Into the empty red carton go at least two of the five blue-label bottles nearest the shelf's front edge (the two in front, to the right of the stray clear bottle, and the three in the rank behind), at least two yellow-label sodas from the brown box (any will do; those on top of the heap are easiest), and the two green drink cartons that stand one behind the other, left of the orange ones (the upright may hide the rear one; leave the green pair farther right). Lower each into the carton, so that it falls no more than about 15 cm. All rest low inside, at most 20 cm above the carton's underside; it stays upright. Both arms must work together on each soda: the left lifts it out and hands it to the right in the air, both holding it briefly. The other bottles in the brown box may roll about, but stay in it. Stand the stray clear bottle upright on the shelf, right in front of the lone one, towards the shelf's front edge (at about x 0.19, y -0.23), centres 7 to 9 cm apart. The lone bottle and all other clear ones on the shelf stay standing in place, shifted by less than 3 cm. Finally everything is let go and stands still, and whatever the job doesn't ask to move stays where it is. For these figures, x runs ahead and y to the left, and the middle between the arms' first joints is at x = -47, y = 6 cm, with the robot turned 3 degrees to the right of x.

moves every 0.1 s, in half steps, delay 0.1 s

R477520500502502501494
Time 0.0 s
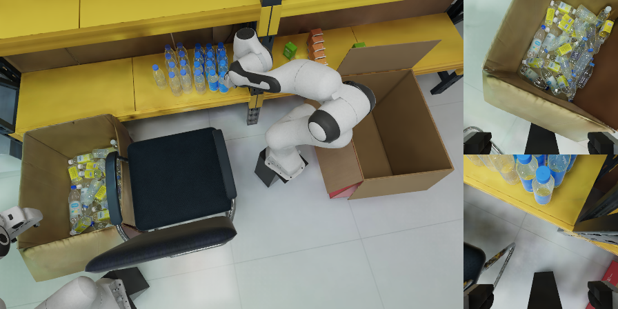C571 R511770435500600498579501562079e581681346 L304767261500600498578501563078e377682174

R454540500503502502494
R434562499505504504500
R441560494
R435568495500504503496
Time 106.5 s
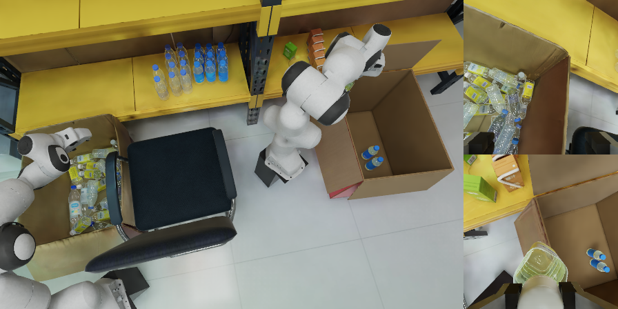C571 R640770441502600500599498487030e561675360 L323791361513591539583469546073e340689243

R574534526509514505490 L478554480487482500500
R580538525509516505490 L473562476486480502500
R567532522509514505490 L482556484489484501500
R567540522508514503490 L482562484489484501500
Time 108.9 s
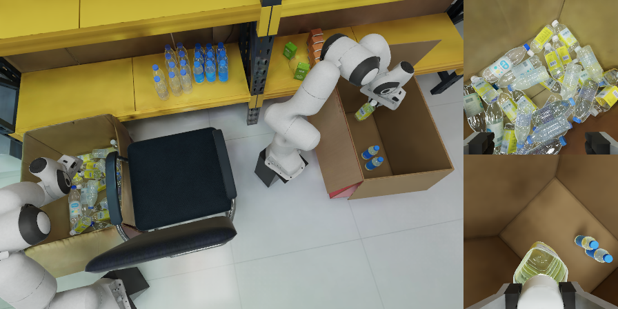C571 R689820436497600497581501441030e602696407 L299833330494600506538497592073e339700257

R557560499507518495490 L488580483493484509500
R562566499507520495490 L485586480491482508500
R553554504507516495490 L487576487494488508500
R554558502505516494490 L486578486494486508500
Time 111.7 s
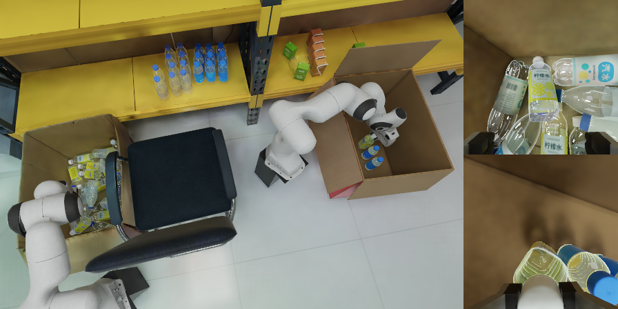C571 R722891419498600498549499413030e634764408 L283887295489594467470529591073e337741277

R517518524507504495490 L493552502498494503500
R517514524507504495490 L495550503498496503500
R515512522507504495490 L496548505498496503500
R514510521507504495490 L496548505
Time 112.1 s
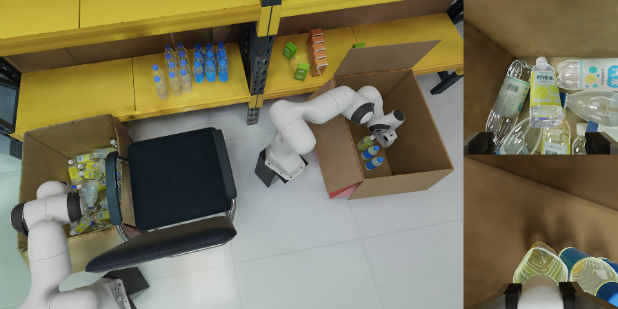C571 R723896420499600498548499412030e633770406 L282890293490593465466530589073e336744278

R514510521505504497490 L496548505497496500500
R513506523505504497490 L496544505
R511502522505502497490 L497540508
R508502519e502508494 L498538509
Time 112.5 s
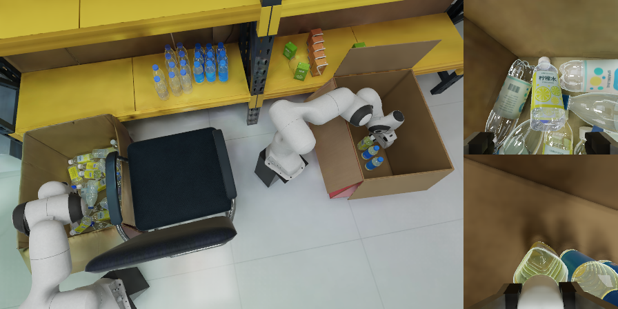C571 R724898420500600499548499412030e633772405 L281892292490592463464531588073e336746278

R505500519 L500536510
R505500519 L501534511
R505500519 L500532510
R503502518 L501526508
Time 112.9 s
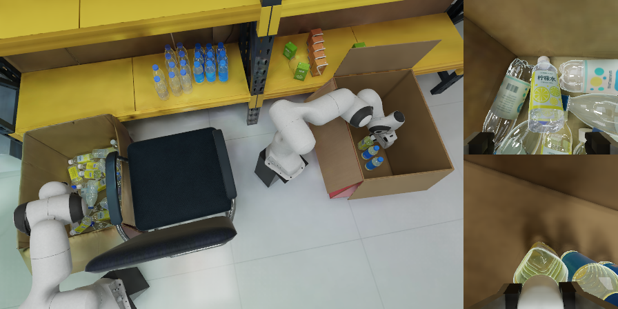C571 R724898420500600501547501412030e634773404 L281894292491592463463531588073e336748278

R503502515 L502516507
R502500507 L503504505
L505496504
L503490502
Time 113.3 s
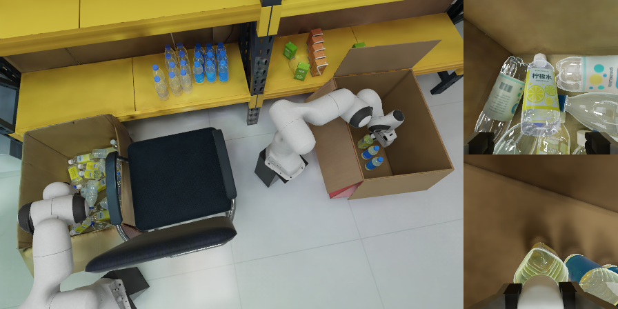C571 R725898422501600501547501412030e633773405 L281898293490592463464531588073e336752279

L501490498
L500490497
L500490497
L500490497
L500490497
L501492496
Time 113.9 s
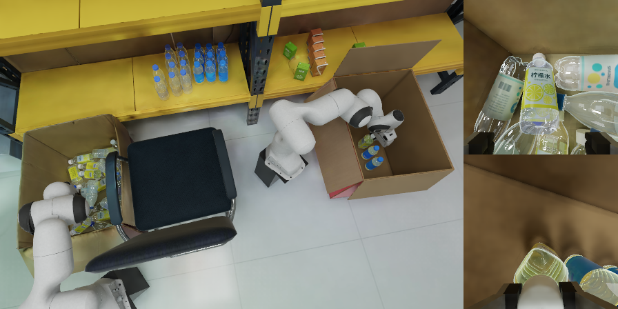C571 R725898423501600501547501412030e633773405 L281898294490592463464531588073e336752279

L501492496
L502494494
L502496494
L502498494
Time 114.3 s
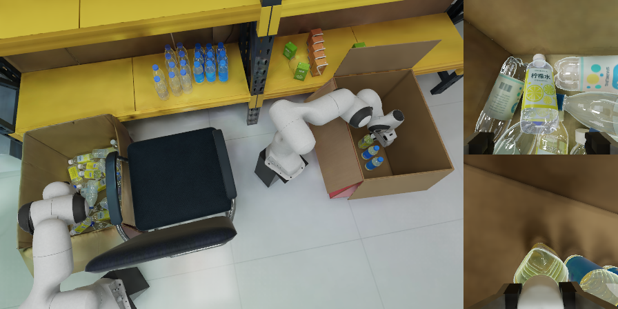C571 R725898423501600501547501412030e633773405 L281897294490592463464531588073e336752279

hold
hold
hold
hold
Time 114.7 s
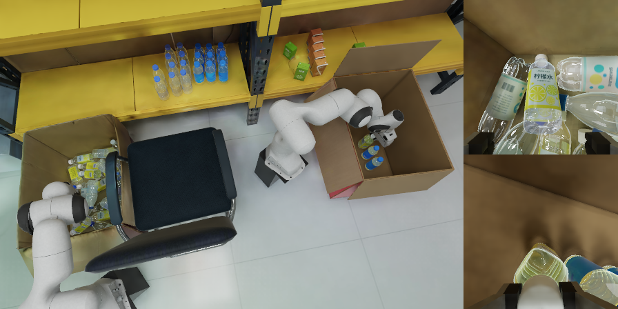C571 R725898423501600501547501412030e633773405 L281896293490592463464532588073e336751279

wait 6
R498500499499500502519 L498518496
R498500499499500502519 L496534489
R498500499499500502519 L495548483502498501500
L491560480
R499468504 L488562480
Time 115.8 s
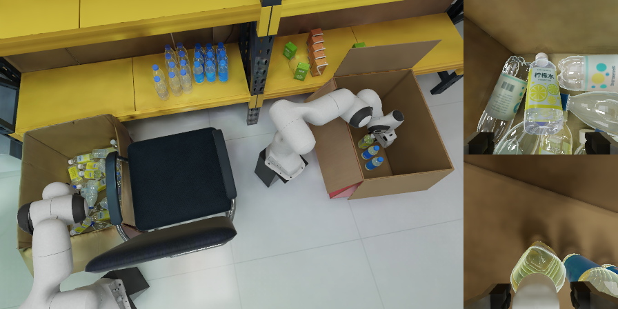C571 R724898422501600501547500412050e634773405 L281898292491592463464531588073e336752279

R496438505 L488560486
R492410504 L487558494
R488416506 L488548503
R475406506498496506500 L488546503
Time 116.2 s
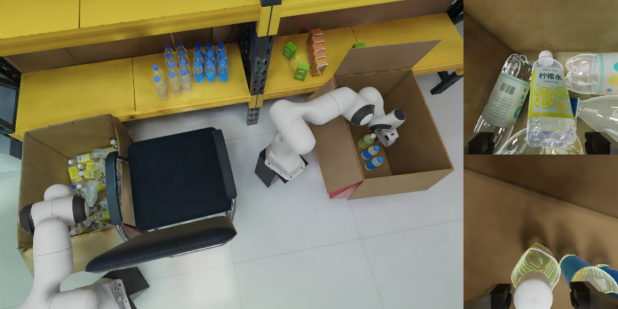C571 R726893421503600500546499411049e634768406 L281903288490592463464532588073e334756278

R465402503498494509500 L488546503
R459396500498492509500 L487548500
R463418499498492509500 L489544501
R456414498498490509500 L489544501
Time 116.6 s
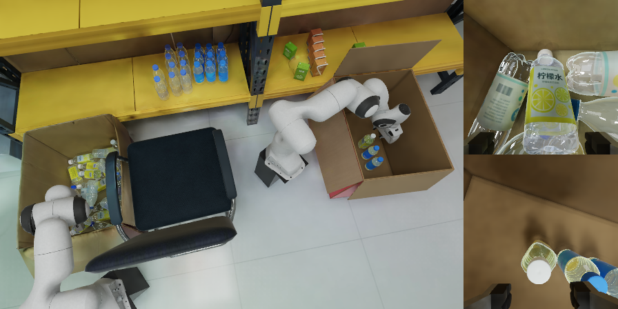C571 R724881422502600499547499412049e633756408 L280906287490592463464532588073e334759278

R451412497498490512500 L489544501
R446404498497488513500 L490546500
R453420498498490512500 L489542501
R447414499497490513500 L489542501
